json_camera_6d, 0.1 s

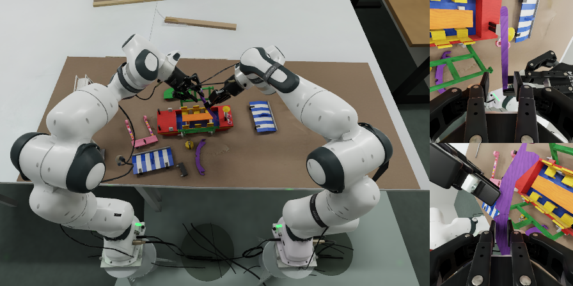R -27 -159 1079, -75 49 44, 45 -9 89, 19. L -68 -193 1080, 65 44 62, 76 -48 -45, 36. Camera 1126, 2 -46 -89
{"right": {"position": [-0.027, -0.159, 1.079], "rotation": [-0.475, -0.866, 0.154, 0.454, -0.092, 0.886], "gripper": 0.019}, "left": {"position": [-0.068, -0.193, 1.080], "rotation": [-0.101, -0.758, 0.644, 0.757, -0.479, -0.445], "gripper": 0.036}}

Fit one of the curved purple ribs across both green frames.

{"right": {"position": [-0.027, -0.159, 1.080], "rotation": [-0.474, -0.867, 0.154, 0.455, -0.091, 0.886], "gripper": 0.000}, "left": {"position": [-0.056, -0.192, 1.087], "rotation": [-0.115, -0.752, 0.649, 0.746, -0.497, -0.443], "gripper": 0.036}}
